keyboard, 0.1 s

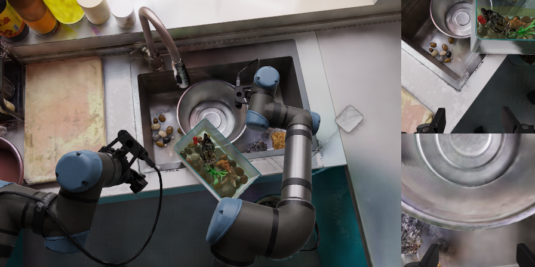R 212 1294 428, 0 100 -1, 1 1 100, 88. L -182 922 141, 16 97 16, 72 0 -70, 68. Camera 1216, 0 97 25, 100 0 0

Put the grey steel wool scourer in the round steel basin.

R> d2 f4 s7 e4 L> x1
